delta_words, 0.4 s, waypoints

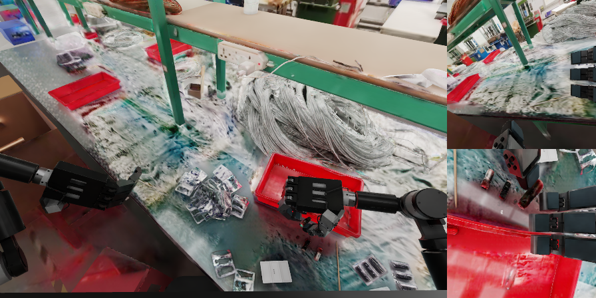R 243 674 309, 16 98 -8, 56 -15 -81, 8, tips -110 -71 126, -96 -93 112, -63 -100 114, -42 -120 109. L -424 570 422, -31 35 89, 95 5 31, 114, tips -111 41 144, -161 174 130, -136 197 129, -109 215 122. Base. Camera 768, -1 72 69, 100 1 0

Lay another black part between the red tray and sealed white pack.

R left 29 down 36 near 21 tipaway 1 ccw 15 close 1t500500500i500500500m500500500r500500500 Lt500500500i500500500m501499500r500500500 B500500501
